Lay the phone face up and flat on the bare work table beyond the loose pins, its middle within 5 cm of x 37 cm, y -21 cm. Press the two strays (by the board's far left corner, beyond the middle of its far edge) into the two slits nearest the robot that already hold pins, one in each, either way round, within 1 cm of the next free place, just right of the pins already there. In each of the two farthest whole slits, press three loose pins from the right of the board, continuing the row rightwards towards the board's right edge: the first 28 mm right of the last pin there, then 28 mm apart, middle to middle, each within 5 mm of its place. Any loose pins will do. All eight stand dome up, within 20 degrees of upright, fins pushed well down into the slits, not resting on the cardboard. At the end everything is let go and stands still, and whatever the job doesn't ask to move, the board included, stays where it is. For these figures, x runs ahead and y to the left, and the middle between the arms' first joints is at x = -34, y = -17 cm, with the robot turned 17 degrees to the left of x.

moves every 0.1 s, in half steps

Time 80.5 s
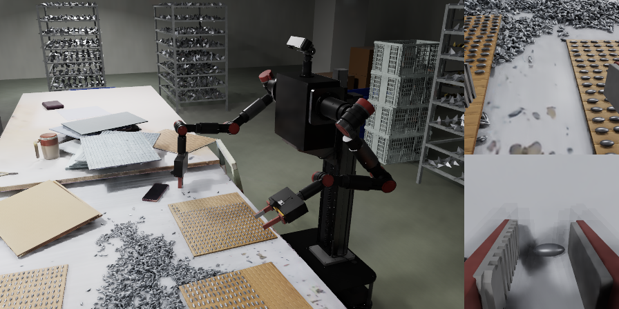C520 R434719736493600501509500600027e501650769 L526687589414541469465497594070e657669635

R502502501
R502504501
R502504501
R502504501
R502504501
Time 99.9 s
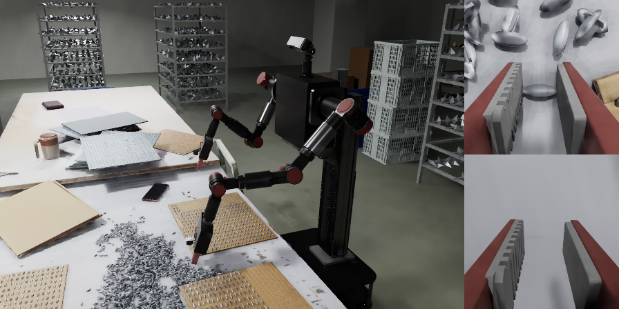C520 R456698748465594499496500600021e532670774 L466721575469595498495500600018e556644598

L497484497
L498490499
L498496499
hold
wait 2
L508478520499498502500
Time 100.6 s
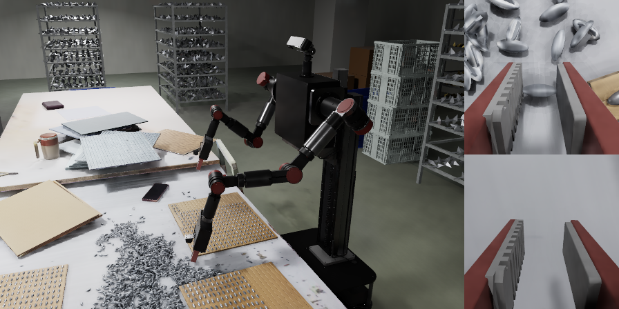C520 R456698748465594499496500600021e532670774 L466717576469595498495501600018e557645599

L513456539498498506500
L528472568498496510500
L540496594497494514500
L544504606496494516500
L546508606496494518500
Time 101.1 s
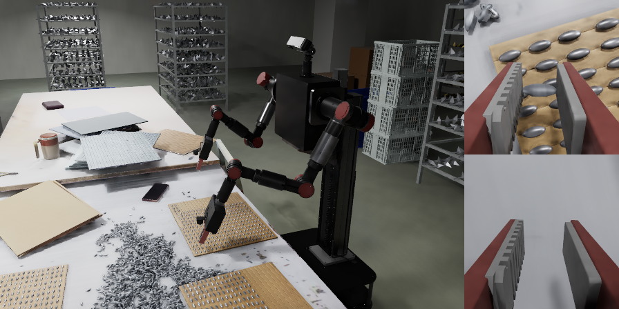C520 R456698748465594499496500600021e532670774 L473711596456590493490503599018e572663610

L542506605495492519500
L542506607497492520500
L542504607496492522500
L544504606496490522500
L542504605496490522500
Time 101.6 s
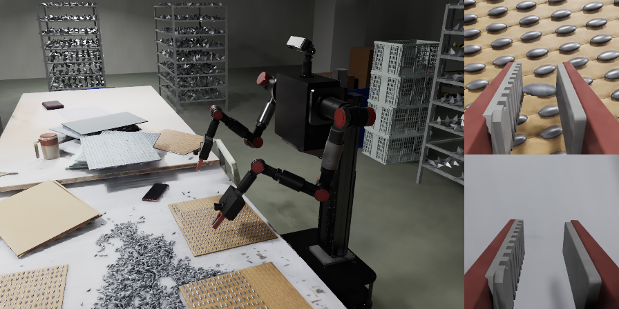C520 R456698748465594499496500600021e532670774 L483711624440579485480504598018e594676631

L542504605494492523500
L542502605494492523500
L542502605494490521500
L542502605494490521500
L542502607494492521500
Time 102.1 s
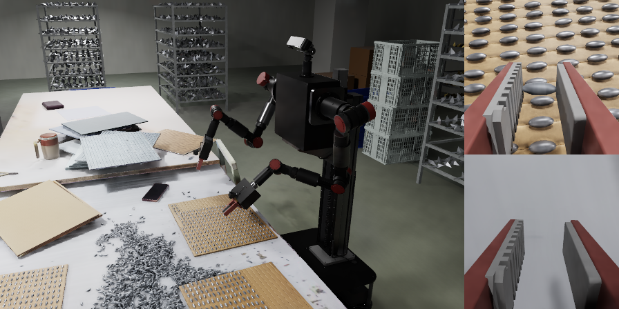C520 R456698748465594499496500600021e532670774 L493710651426563475470503595018e615677651

L540500604494494521500
L540498604494494521500
L540500604495494519500
L540498604494494517500e519476554
L537502603494494515500e503474556
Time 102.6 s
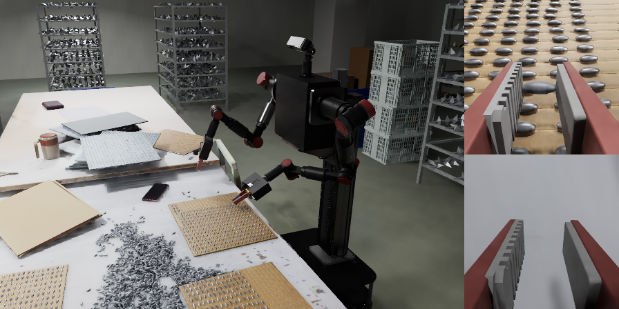C520 R456698748465594499496500600021e532670774 L503711678418547467463500593018e623672663

L531508605497494514500
L517518581497496508500
L503522556
L499512527
L497500508e500494511
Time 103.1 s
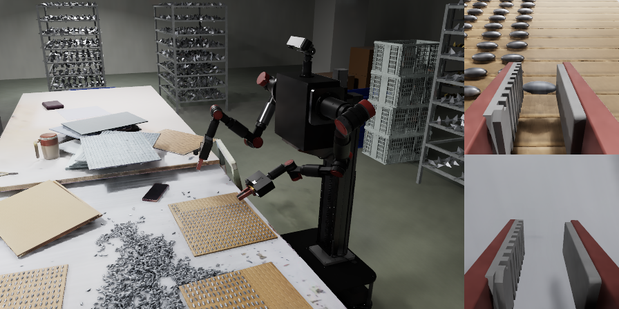C520 R456698748465594499496500600021e532670774 L507715695417544465461500592018e618668672

Le506496507
hold
hold
hold
L497504501
L496508505
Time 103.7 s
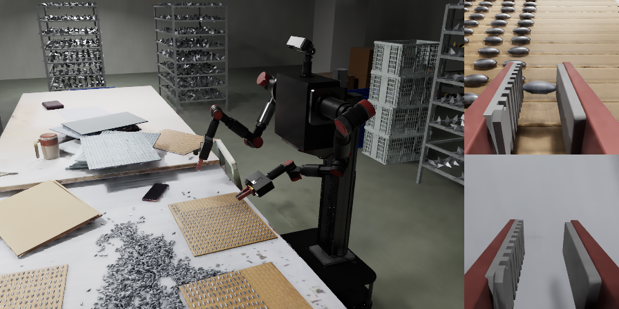C520 R456698748465594499496500600021e532670774 L507715695417543465461500592018e617668672

L495508507
L495508507
Re500500500 L497504503e494500500
L497504501
Re500500500 L497504501e494504493
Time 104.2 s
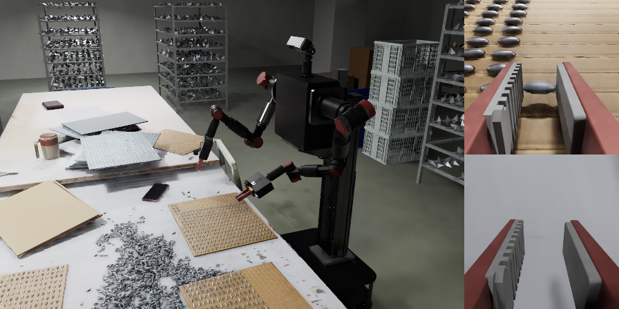C520 R456698748465594499496500600021e532670774 L506717696417544465461500592018e615667672

L497504501
Re500500500 L497502501e493504495
L499504502
Re500500500 Le495502496
L499506502
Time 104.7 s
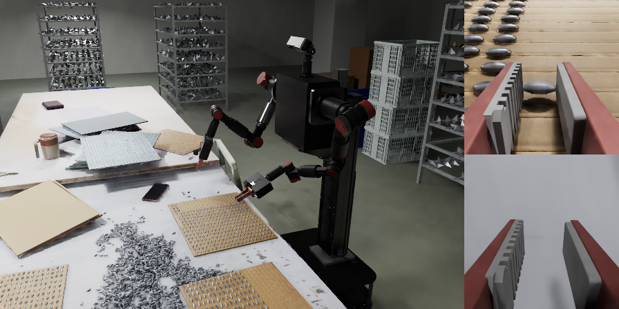C520 R456698748465594499496500600021e532670774 L506718697417544465461499592018e613668672

L497506501
L498504499
hold
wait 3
L500498500
L500492500
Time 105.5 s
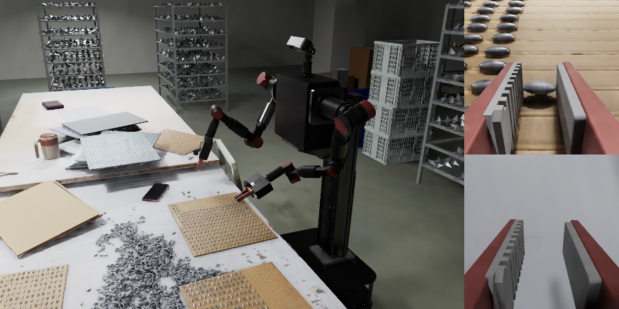C520 R456698748465594499496500600021e532670774 L505718697417543465461499592018e612668672

L496494499
Re500500500 Le501502498
L496500499
hold
Re500500500 Le499502497
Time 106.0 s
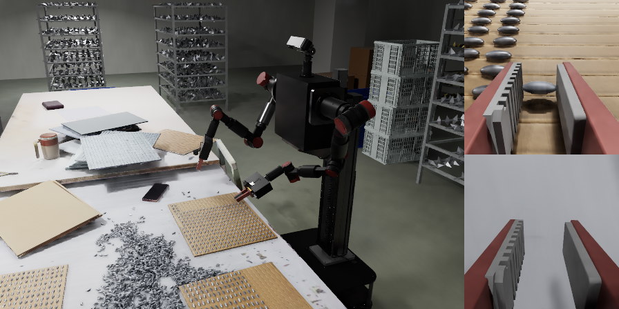C520 R456698748465594499496500600021e532670774 L505718696417544465460499592018e612668672

L498502499
hold
L500502500
hold
hold
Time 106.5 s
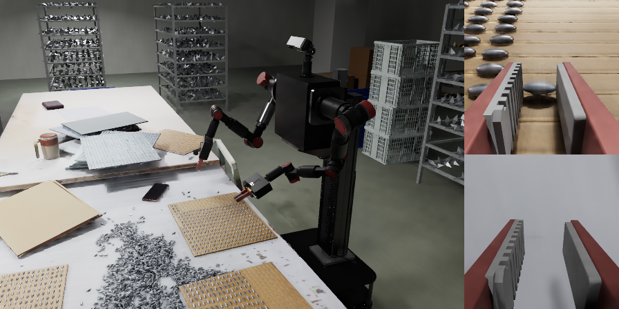C520 R456698748465594499496500600021e532670774 L505718697417543465461499592018e612668671

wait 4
L499500497
L498500493
L500500496e512496507
Le512496509
hold
hold
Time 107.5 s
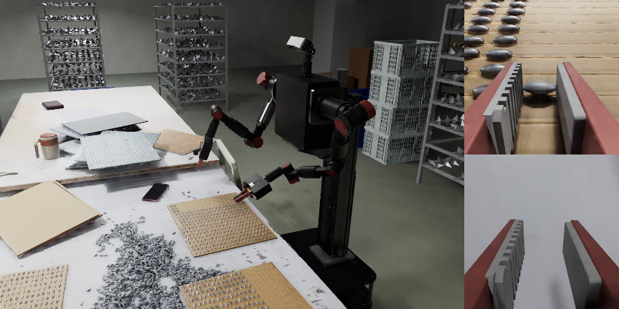C520 R456698748465594499496500600021e532670774 L504718695417543465461499592018e613668672

hold
hold
hold
hold
L500498500500500500504
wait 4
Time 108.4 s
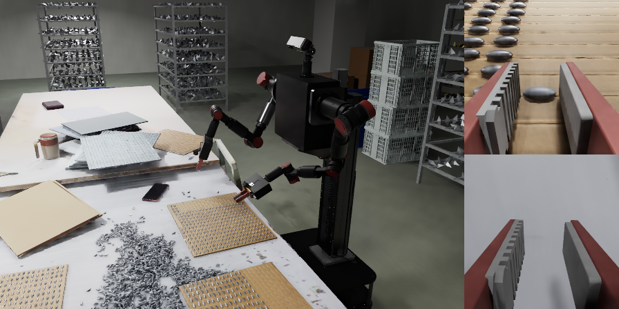C520 R456698748465594499496500600021e532670774 L504718695417543465461499592021e613668672

hold
L500488500
L500476500
L486474480
L470476461
L452482440501498498500
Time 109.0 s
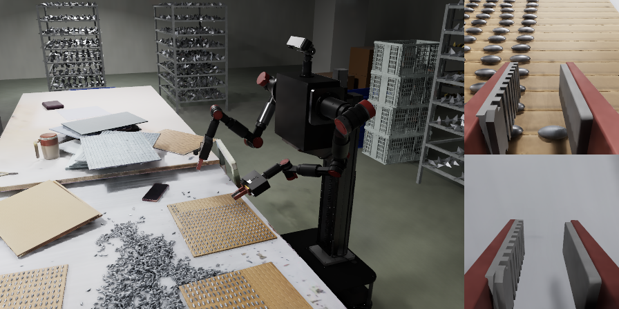C520 R456698748465594499496500600021e532670774 L500713690417544465460500592021e614668671

L440488427501496496500
L433490422503496497500
L433492422503496497500
L433492422503494497500
L430490423503494497500
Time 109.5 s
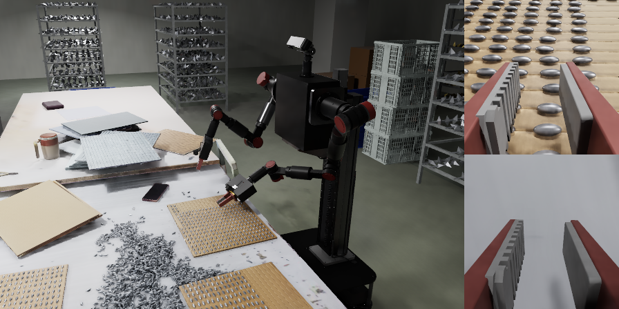C520 R456698748465594499496500600021e532670774 L483711669421548462457500590021e606670666

L430490423503494497500e440506467
L431490421503494497500e434504459
L431488421501494496500
L431488421501494496500
L431490421501494496500
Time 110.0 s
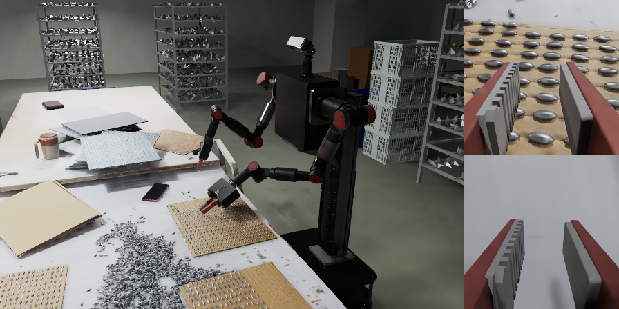C520 R456698748465594499496500600021e532670774 L466709649425552459452500588021e590669658

L431488421503494497500e428488452
L430488423503496497500e426484445
L429488421501496496500
L433504426
L435516433501496498500
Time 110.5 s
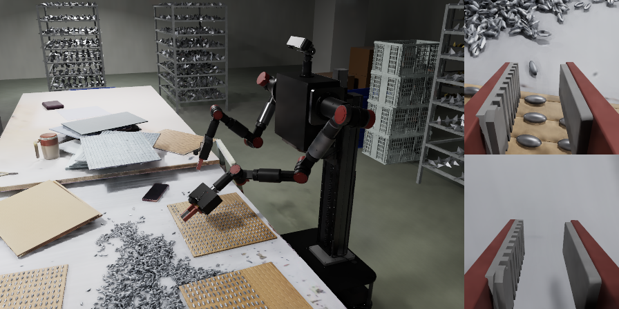C520 R456698748465594499496500600021e532670774 L448710630428555458449500586021e572664648

L456532456
L470534478
L488524491
L495502496
hold
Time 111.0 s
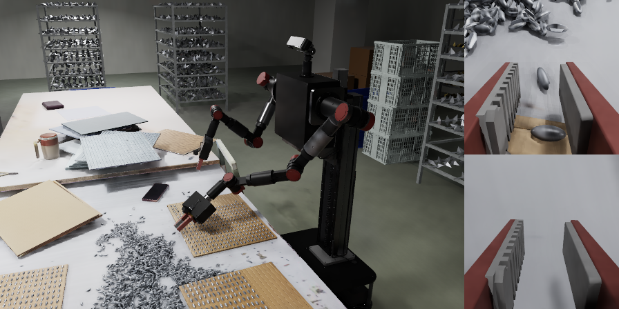C520 R456698748465594499496500600021e532670774 L443716626429556457448500585021e564659642

hold
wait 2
L499504497
L495506496
L492506497
L494502498
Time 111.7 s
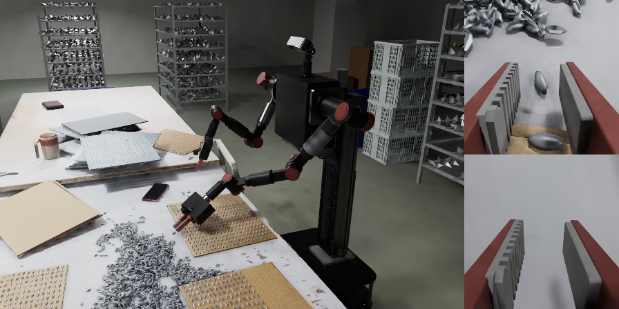C520 R456698748465594499496500600021e532670774 L442716625429556457448500586021e563658642

L494502498
L494506498499500502500
L494504498
L495504496
L495506496
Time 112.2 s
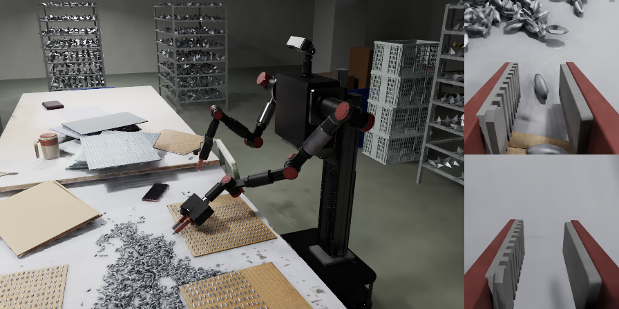C520 R456698748465594499496500600021e532670774 L441718625429555457448499585021e561657641

L496504499
L496502499
L496504499
L496504499
L496502499
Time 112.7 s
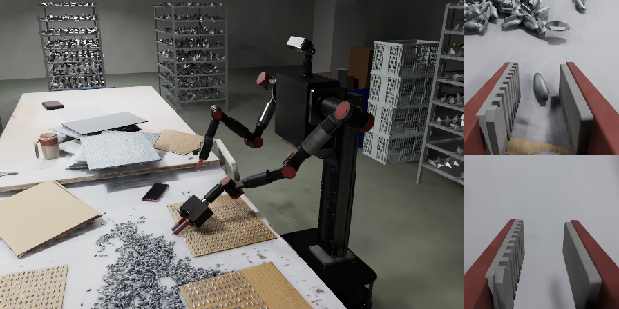C520 R456698748465594499496500600021e532670774 L440719624429555457448499585021e559655640

L498502499
L498502499
L498504499
hold
L498502499
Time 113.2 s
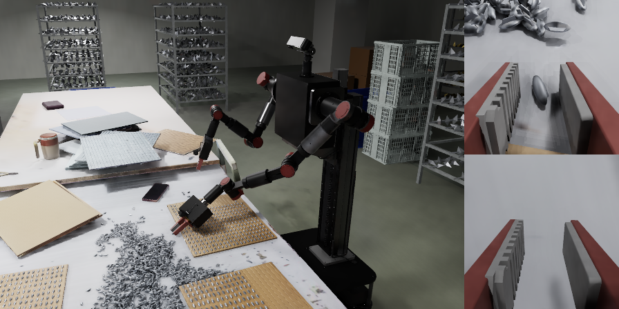C520 R456698748465594499496500600021e532670774 L440720624428555457448500586021e558654640

L500500500
hold
hold
hold
L500502500
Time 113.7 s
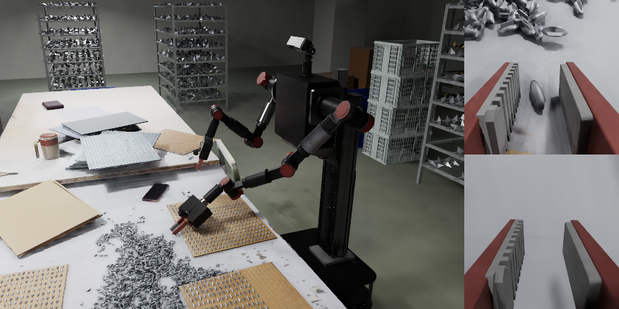C520 R456698748465594499496500600021e532670774 L439719624428555457449500586021e558654639

L500504500
hold
hold
hold
hold
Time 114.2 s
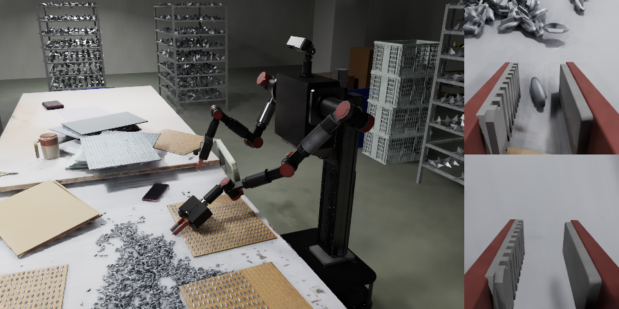C520 R456698748465594499496500600021e532670774 L439720624428555457449500586021e558654639

L500500500500500500485
L500500500500500500485
L499500502500500500493
hold
hold
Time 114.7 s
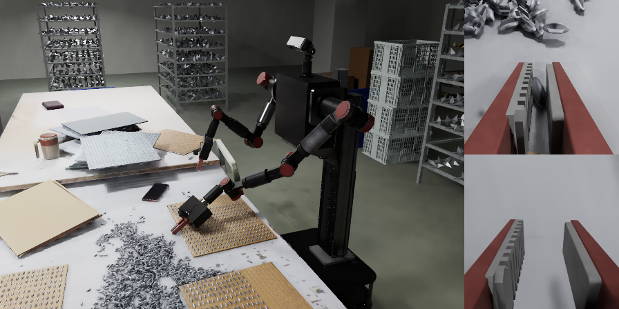C520 R456698748465594499496500600021e532670774 L439720624428555457449500586007e558654639

hold
L500496500
L500490500
L501486498
L501486498
L502494501
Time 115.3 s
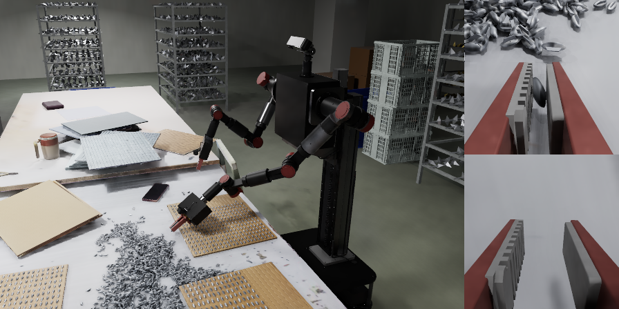C520 R456698748465594499496500600021e532670774 L439716624428554457449500586007e559655640

hold
hold
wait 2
L506478519500504500500
L513458539500506500500
L526468569502512501500
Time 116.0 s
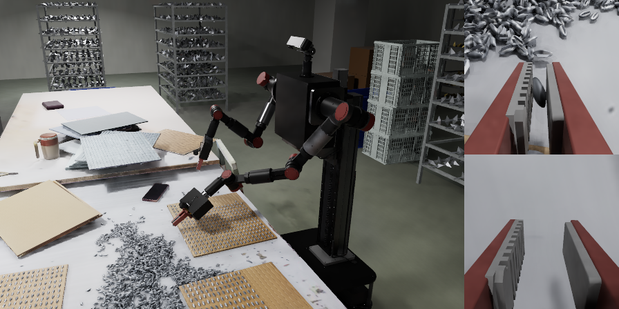C520 R456698748465594499496500600021e532670774 L441710629426554459452501588007e564659643

L534480593503522499500
L537494603503526499500
L537500603502528501500
L537504603500532500500e550530503
L536504605501534498500e543526494
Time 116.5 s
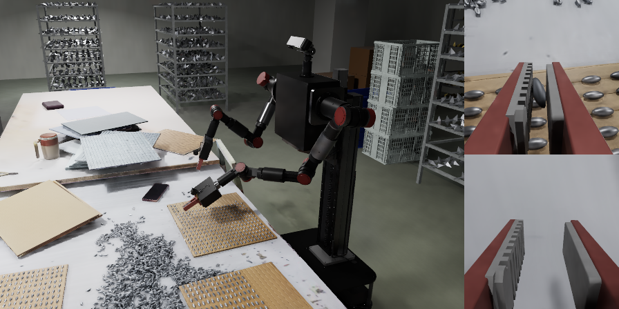C520 R456698748465594499496500600021e532670774 L449708656418554480476500597007e578667650

L537504601501534498500
L537502603502534501500
L537502603500536500500
L535502602501536498500
L535500602501536498500
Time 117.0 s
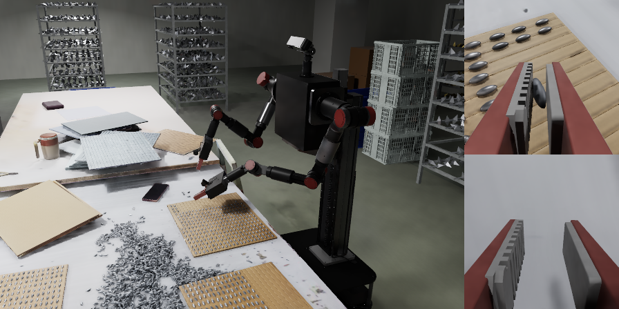C520 R456698748465594499496500600021e532670774 L459708683417555507509501600007e586671649

L535500602500534500506
L535500602502532501500
L535500602502532501500
L535506600500528500500
L535512600501526498500e507492534
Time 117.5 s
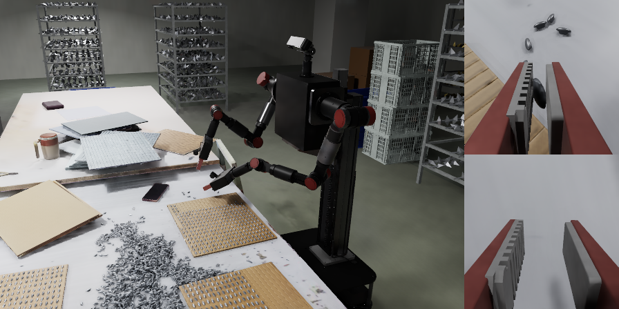C520 R456698748465594499496500600021e532670774 L468709710422555531538501593007e586672648

L527532578501520498500e511492540
L520544563503512499500
L510542531
L505534510
L501516503
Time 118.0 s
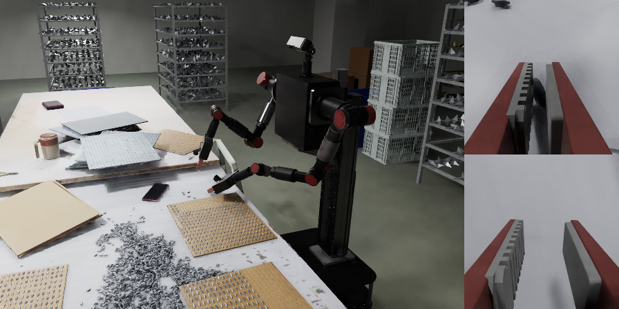C520 R456698748465594499496500600021e532670774 L471718721425555537545501589007e588670655

hold
hold
hold
L500502500
hold
L500504500
